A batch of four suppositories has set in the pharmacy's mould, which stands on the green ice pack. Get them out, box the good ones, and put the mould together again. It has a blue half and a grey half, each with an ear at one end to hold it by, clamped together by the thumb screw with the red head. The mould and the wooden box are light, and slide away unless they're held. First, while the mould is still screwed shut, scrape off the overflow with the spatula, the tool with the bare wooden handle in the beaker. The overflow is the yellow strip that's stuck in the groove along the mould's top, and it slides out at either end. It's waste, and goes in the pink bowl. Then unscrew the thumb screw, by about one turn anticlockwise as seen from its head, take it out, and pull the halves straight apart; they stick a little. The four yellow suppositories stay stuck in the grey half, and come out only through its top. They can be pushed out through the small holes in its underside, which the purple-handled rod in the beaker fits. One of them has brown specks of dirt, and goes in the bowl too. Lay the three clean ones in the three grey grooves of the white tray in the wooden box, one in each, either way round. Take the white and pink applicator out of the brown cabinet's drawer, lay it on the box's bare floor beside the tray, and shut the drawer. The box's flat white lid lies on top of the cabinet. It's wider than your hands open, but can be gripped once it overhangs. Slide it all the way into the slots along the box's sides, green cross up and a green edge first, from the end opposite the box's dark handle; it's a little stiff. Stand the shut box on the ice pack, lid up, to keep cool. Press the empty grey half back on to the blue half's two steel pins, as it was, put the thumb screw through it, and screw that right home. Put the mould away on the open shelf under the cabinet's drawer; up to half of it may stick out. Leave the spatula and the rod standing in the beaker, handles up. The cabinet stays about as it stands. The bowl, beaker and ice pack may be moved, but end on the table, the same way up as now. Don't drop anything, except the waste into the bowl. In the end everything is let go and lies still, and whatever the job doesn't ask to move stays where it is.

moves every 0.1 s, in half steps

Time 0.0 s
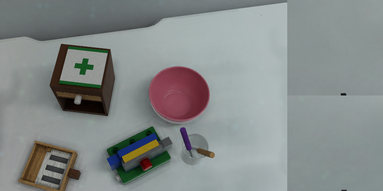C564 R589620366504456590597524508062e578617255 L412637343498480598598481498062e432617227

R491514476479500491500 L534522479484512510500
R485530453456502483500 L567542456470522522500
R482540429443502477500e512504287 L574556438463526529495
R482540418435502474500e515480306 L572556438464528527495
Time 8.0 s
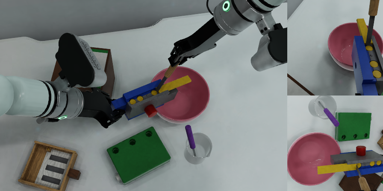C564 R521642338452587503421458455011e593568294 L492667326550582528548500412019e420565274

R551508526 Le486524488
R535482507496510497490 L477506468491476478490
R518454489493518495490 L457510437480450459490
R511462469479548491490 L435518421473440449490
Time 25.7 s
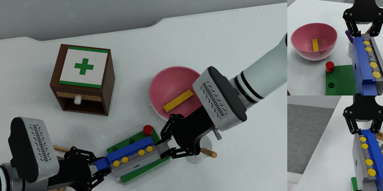C564 R512668301434570471460500592018e591599279 L485668295566569529540500408019e396581242

R500502500500500500483
R500502500500500500483
R504502488
R510502477
R518502458
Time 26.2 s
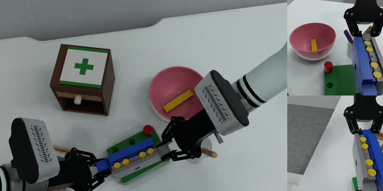C564 R513668299434570472460499592018e592600277 L486668294566569529540500408019e396581242

R525502443 L499500504
R518502464
R505500491
hold
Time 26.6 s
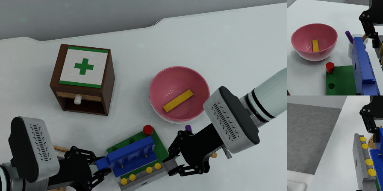C564 R516668293434570471460500592018e597601272 L485668295566569529540500408019e397582242

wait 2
L509532509500498500490
L517562521500494498490
R511482520475532492490 L523572522499492496490
R522468540452566485490 L525568520499492496490
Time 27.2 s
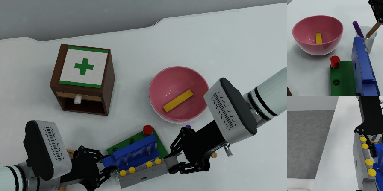C564 R517666295433569473476514596018e598601272 L488680299565569532543501410019e402592241

R531462551446574486490 L519558511498494498490
R529464547443572489490 L512550504
R529464549441574491490 L504526501
R529464549439572491490 L502508498
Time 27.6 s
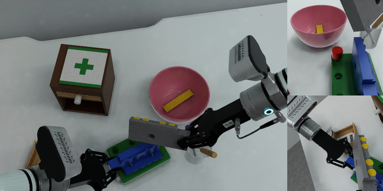C564 R523658305426565482530555578018e603597271 L490688300565568533545500411019e408600239

R531464549438572495490
R529462549438570497490
R529462549436568498490
R529462549435568500490
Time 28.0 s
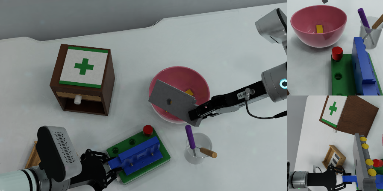C564 R529651315421561492559579520018e606593271 L490688300565568533545500411019e408600239

R529462549433566504490
R529462549432566506490
R529462549430564508490
R527460549432562510490
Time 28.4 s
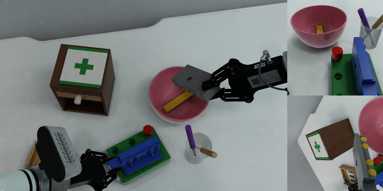C564 R534643325417555501547573450018e608589272 L490688300565568533545500411019e408600239

R529462549429560512490
R527460549429560514490
R516474529460534508490 L500504500
R505492509494508501490 L502510500
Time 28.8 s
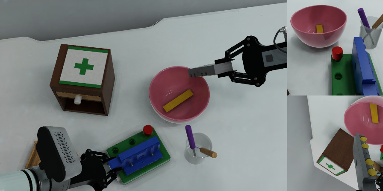C564 R539638332415551508521549416018e610586273 L490688300565568533545500411019e409600239

L502508500500500500515
L500502500500500500515
L498500500500500500513
hold
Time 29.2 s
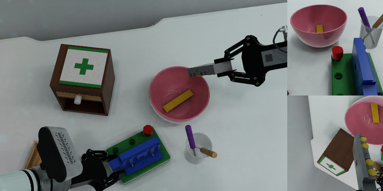C564 R538638332415551509521550416018e610586273 L490689300566568533545500411032e409601238

hold
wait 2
L479482489
L461462480
L464458482515514508500
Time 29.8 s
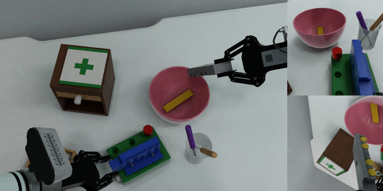C564 R538638332415551508521549416018e610586273 L486684298566568533543502410032e405597237

L481462489530530517500
L501468496546550527500
L510472503560564533500
L525470510565568536500
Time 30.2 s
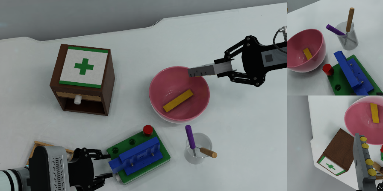C564 R538638332415551508521549416018e610586273 L486677298564569533504540409032e401591238

L531470511563566536500
L544468517565570538500
L552472520563570540500
L571478523560572542500
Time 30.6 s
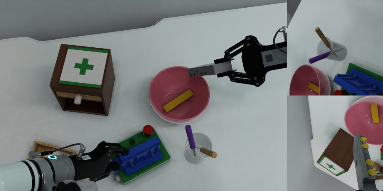C564 R538638332415551508521549416018e610586273 L494673301560572534449567446032e404589247

L585482529558570541500
L602482534557570541500e578522572
L610482535554572543500e594508585
L614482533552572542496
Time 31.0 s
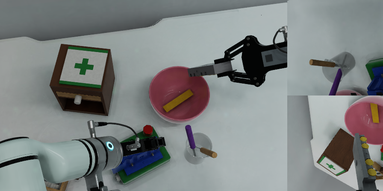C564 R538638332415551508521549416018e610586273 L513670308554577534417555507032e419591261

L614482533550572544500
L570488519528544527500
L530492504509514507500
L500504498
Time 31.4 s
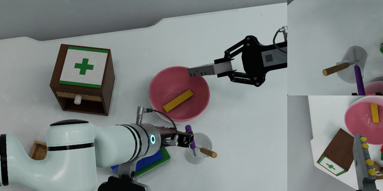C564 R538638332415551508521549416018e610586273 L524668311551579535415538537029e433586272

hold
hold
hold
L515526508
L530552519500502498500
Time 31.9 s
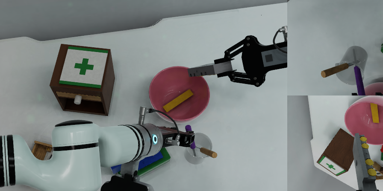C564 R538638332415551508521549416018e610586273 L526672313551579535415538537029e435588272

L534554517
L532544515
L521522507500502500471
L510506501500502500471
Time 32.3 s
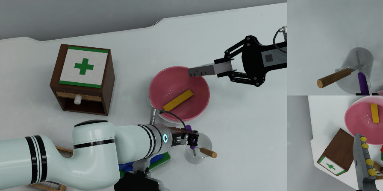C564 R538638332415551508521549416018e610586273 L530679315551579534416538538017e442591272

L504498501500500500483
L500500500500500500489
L500500500500500500489
L500498500500500500489
L492462515
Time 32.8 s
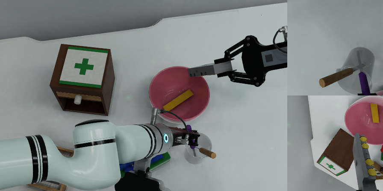C564 R538638332415551508521549416018e610586273 L530678315551579534416539538012e441589273

L481424532
L475402547
L471402544e466434521
L461438531485478490490e458472500
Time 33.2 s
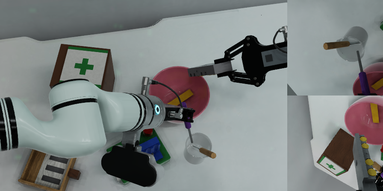C564 R538638332415551508521549416018e610587273 L526661322552579534416541535012e435578277

L449478519469454479490
R460520494 L430506508452438472490
R421540488 L424506507444428467490
R397550474 L418508510442422469490
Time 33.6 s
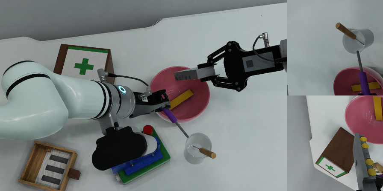C564 R529643331415552509521550416018e608590272 L513660324553579530423560479012e425580272

R400550479 L418510506442424471490
R440528485 L418508506440424471490
R477508492 L418510508440422471490
L418510508439422473490
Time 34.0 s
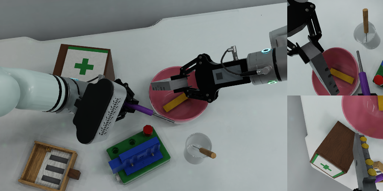C564 R519647329415551509521550416018e605594272 L498662325555580525465549420012e417583266

L418510506439424475490
L422506506439424475490
L426506505439424477490
L458508510454442483490
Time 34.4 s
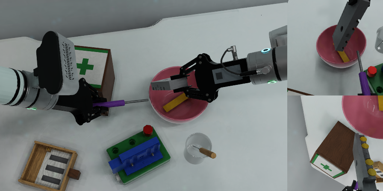C564 R519647329415551509521550416018e604595272 L483664326556580521521511403012e413583263

L485510516469462489490
L505504509485482494490
L505498505496496497490
L504498501
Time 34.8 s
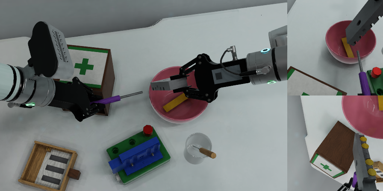C564 R519647329415551509521549416018e604595272 L482665327557580519532500405012e415584264

hold
hold
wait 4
L508500503
L513500506
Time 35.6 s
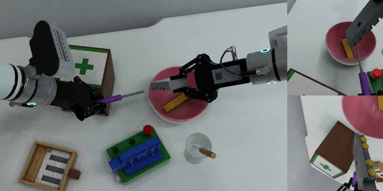C564 R519647329415551509521549416018e604595272 L483664328557580519532500405012e416584265

L517502507
L515504506500502500490
L513504506
L514504504
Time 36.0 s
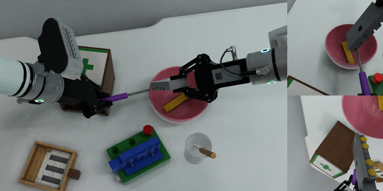C564 R519647329415551509521549416018e604595272 L486665329558580519531500405012e418584266

L516502504
L511506506
L507508507
L505506505
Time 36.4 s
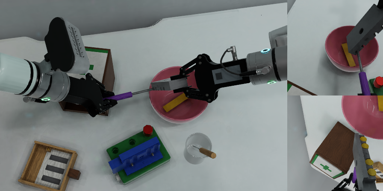C564 R519648329415552509521549416018e604595272 L488666330558580519531500405012e420585267

L506500501
L502500500
hold
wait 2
L511502506
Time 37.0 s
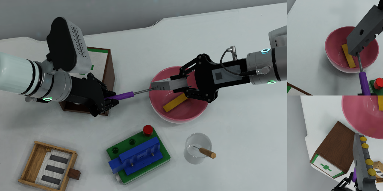C564 R519648329415551509521549416018e604595272 L489666330558580519531500405012e421585268

L527504510
L535506511
L537504510
L537504510
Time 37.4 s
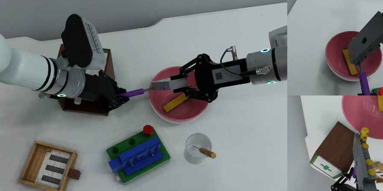C564 R519648329415551509521549416018e604595272 L496667332558580519531500405012e426585270

L537506512
L496500497
L456494485
L432494482
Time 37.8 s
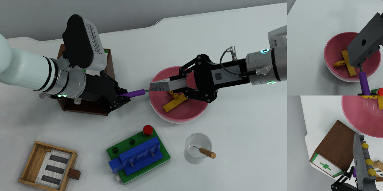C564 R519647329414551508521549416018e604595272 L494666331558579519531500405012e425585270

L440494483
L453494487
L476484486
L493474483
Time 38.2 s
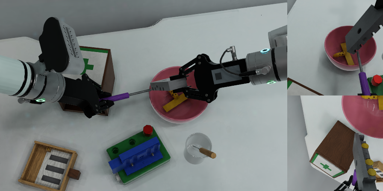C564 R519647329415551508521550416018e604595272 L487663328558579519531500405012e418584266

L503484490
L504500501
L509504505
L510502503
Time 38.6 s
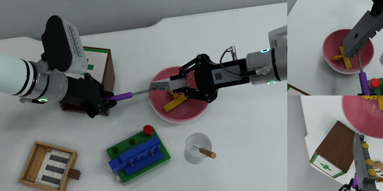C564 R519647329415551509521549416018e604595272 L489662328558579519531500405012e417583266

L508500501
L508498499
L506500501
L504502503
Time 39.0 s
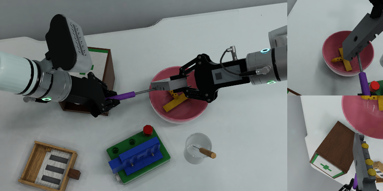C564 R519648329415551509521550416018e604595272 L490662328558579519531500405012e418582267

hold
hold
hold
hold
L510504503
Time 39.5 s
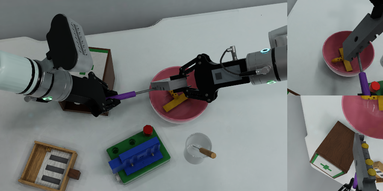C564 R519648329415551509521550416018e604595272 L491662328558579519531500405012e419583267

L521504507
L529504508
L531504509
L490498497
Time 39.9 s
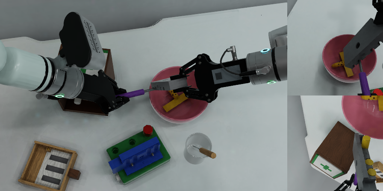C564 R519647329415551509521549416018e604595272 L495662330558579519531500405012e421583269

L452492483
L440494483
L475468478
L503442468
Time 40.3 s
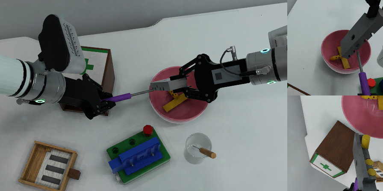C564 R519647329415551508521549416018e604595272 L489658325558579519532499405012e415581265

L511460481
L506492499
L509504505
L510500503
